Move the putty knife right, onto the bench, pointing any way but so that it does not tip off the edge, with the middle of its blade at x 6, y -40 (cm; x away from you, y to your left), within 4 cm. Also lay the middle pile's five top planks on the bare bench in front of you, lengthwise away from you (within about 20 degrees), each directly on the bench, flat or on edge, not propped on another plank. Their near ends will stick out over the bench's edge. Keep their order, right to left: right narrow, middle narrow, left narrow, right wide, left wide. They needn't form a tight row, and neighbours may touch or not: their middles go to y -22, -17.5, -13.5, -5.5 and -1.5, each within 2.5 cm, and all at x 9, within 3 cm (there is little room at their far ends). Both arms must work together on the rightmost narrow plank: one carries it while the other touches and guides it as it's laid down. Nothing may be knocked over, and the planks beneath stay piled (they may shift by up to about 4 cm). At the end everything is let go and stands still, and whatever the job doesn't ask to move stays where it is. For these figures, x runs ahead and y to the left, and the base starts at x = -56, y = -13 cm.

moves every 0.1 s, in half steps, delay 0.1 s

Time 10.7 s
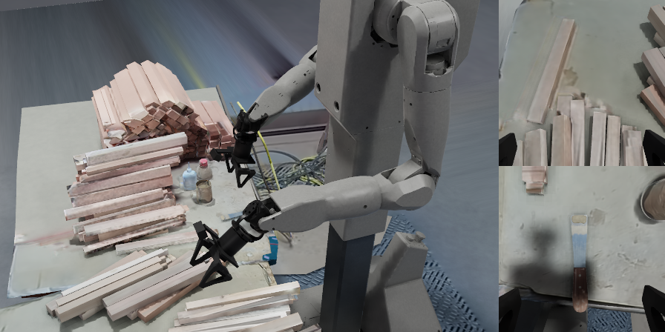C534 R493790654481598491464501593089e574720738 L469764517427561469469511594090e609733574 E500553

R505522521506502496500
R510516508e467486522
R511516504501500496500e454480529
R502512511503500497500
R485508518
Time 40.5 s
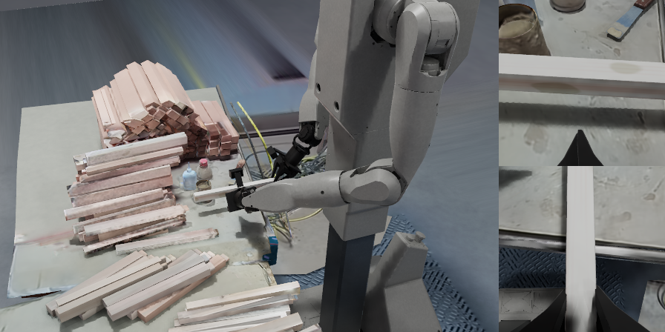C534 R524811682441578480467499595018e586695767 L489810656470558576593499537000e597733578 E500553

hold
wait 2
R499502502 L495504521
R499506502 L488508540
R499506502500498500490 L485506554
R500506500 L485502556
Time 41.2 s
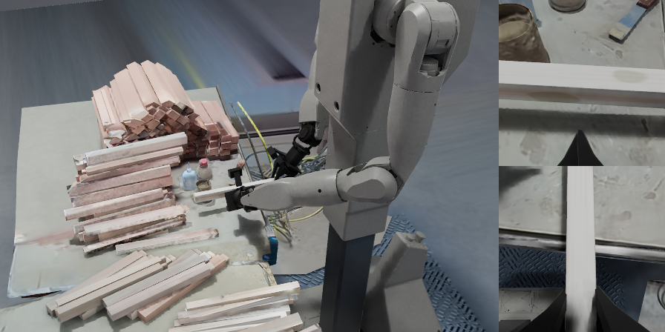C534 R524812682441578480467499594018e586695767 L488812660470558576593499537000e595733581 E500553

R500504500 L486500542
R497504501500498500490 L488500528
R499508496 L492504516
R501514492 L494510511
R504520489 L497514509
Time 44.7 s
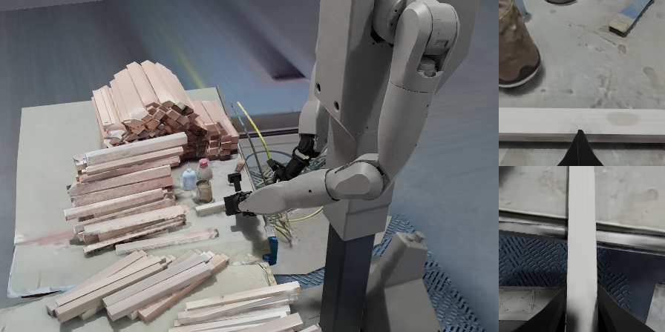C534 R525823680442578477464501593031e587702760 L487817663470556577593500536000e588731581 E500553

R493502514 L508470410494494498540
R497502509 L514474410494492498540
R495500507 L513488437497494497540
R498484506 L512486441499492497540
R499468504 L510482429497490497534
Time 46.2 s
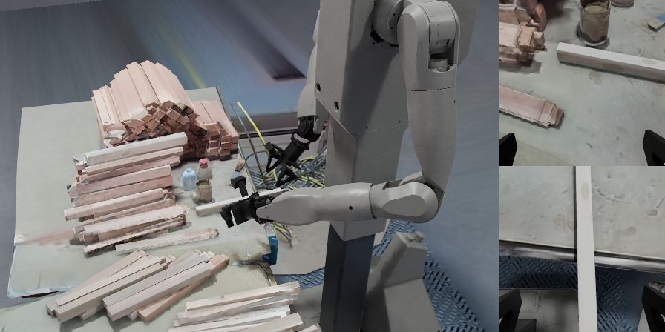C534 R522803677442578479466500594089e584693768 L490794621453556568582500557090e614729554 E500553

R494460468 L514480416494484498500
R499446449 L513458396496478499500
R492448449 L514448405498478499500
R495468466e524512485 L516466423495484496500
R496488488e528510486 L514474452497490497500
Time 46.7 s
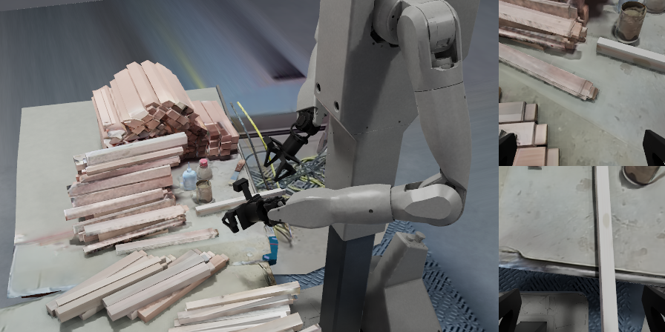C534 R520792668442578479466500594089e586694767 L491784602443556560572500569090e624726547 E500553

R499490489 L513476469498492499500
R515494486 L509482469498492499500
R505494491 L506490470496494499500
R503498497e522506491 L505494472496496499500
Re527506488 L505492474496496499500
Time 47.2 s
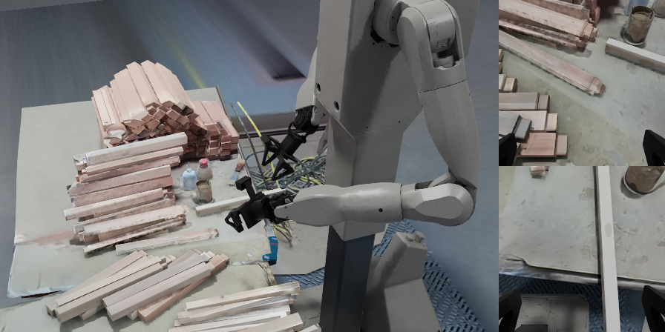C534 R518790667441578479466500594089e589696765 L493779598440556557569500573090e629724545 E500553

R508502496 L505490474497494497500
R512504496 L503492473497494497500
R505502498 L503492478
L503492478496496499500
Re518504491 L503496478
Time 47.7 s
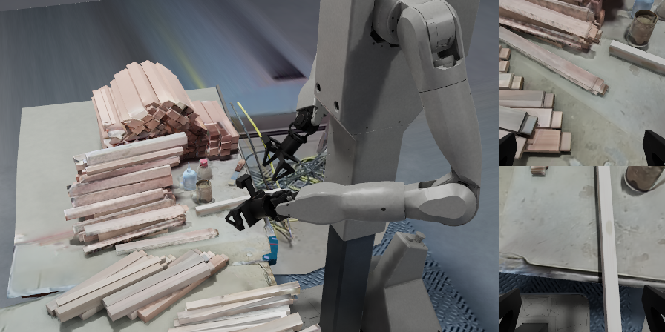C534 R519790666442579480467500594089e592696764 L493776596439556555567499575090e631724545 E500553

Re517504493 L504502482
L503506484
R504502499 L503504484
L500502487
L501500492
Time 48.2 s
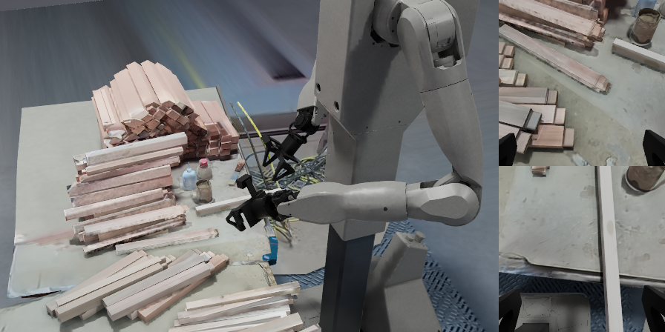C534 R519790666442579479467500594089e594697763 L493775594438557554566500575090e632723544 E500553

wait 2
B502505504
B504510507
B505514510
B506517511
B506518511
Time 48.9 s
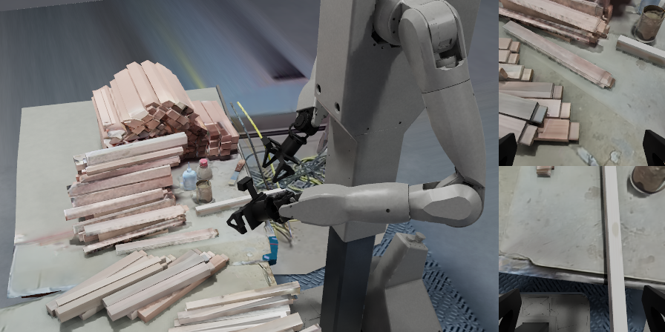C534 R519790663442579479466500594089e593697761 L494775590438557553565500576090e633723542 E500553

B506518511
B506518511
B507518511
B507518511
B507518511
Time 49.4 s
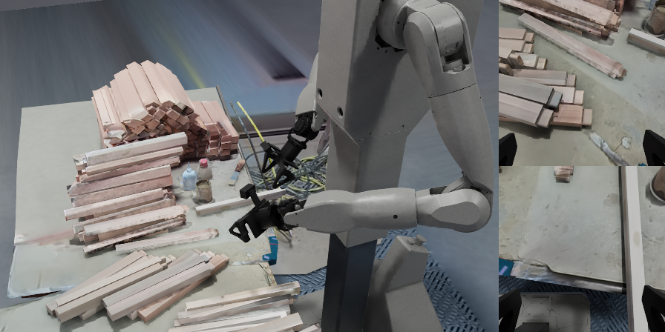C534 R519790655443579477463500593089e590697755 L496775581436558551562500578090e636723538 E500553

B506518511
B506518511
B506518511
B506518511
B507518511
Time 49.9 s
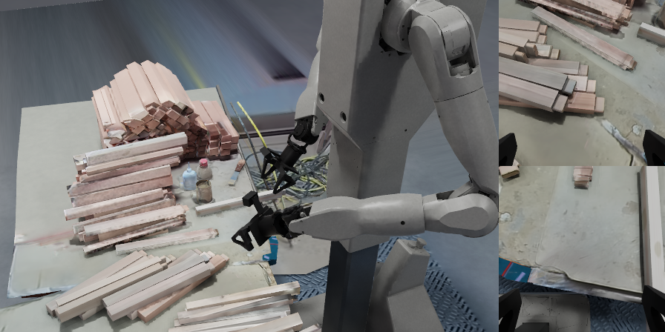C534 R518790647443579475460500592089e586697749 L498775573435558549560500580090e639723533 E500553

B507518511
B507518511
B506518511
B506518511
B506518511
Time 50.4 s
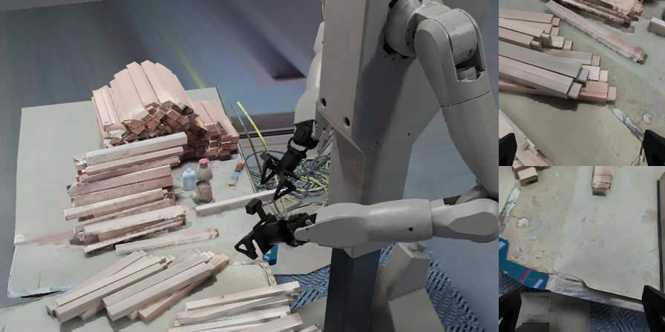C534 R518790639444579474458500591089e583697743 L500775564433558547558500582090e642723528 E500553

B506518511
B507518511
B507518511
B507518511
B505514508
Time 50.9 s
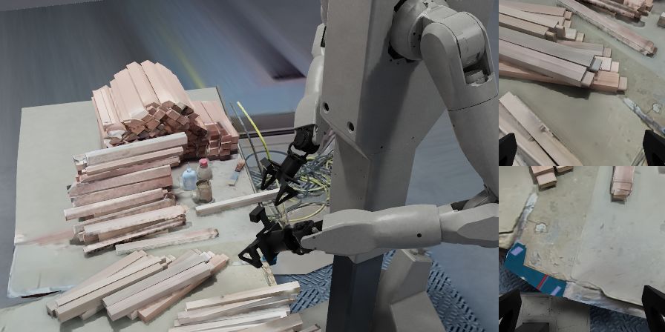C534 R518790631445579472455500589089e580697737 L502775555432558545555500583090e645723524 E500553

B503509504
B502505502
hold
hold
hold
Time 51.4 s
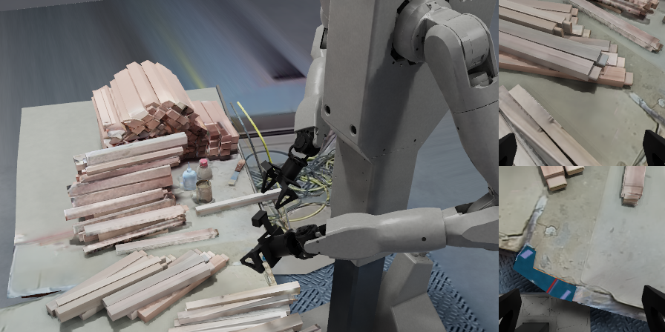C534 R519790628445579471454500589089e579697734 L503775552431558544554500584090e647723522 E500553

hold
R480498483499500497500
R460496468498498495500
R440492451496496495500
R425488448495496497500
R430490448496498495500e482544457
R457492466e496530469
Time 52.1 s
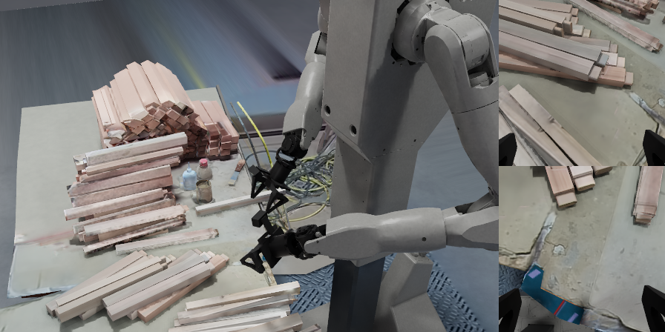C534 R509789620450581469451503587089e574702729 L503775552431558544554500584090e647723522 E500553

R463494463496500495500
R458498456497496492500
R441498452497496492500
R446488461
R450486461495498497500
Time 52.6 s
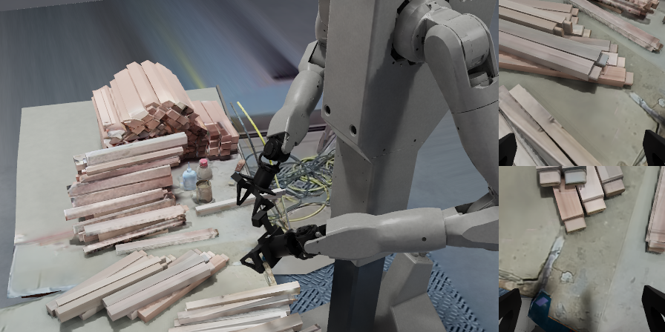C534 R497789611455583467449507586089e569710721 L503775551431558544554500584090e647723522 E500553

R453494460496496494500
R444498451497496492500e469534450
R450490461e480526460
R453488460495498497500
R453494456496496494500
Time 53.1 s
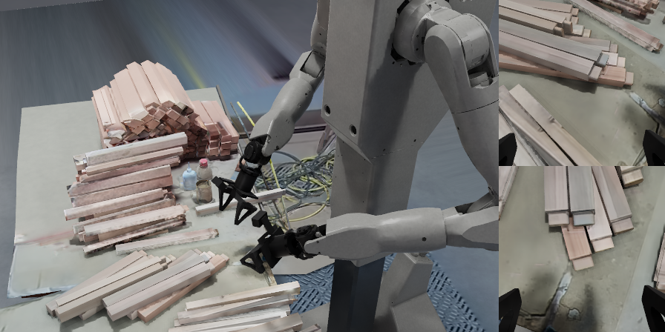C534 R486787602459584463448511584089e562716712 L503775551431558544554500584090e647723522 E500553

R442498455497496492500
R450488461
R451488459495498497500
R449498458498498495500e441508465
R446504452497496492500e432508458
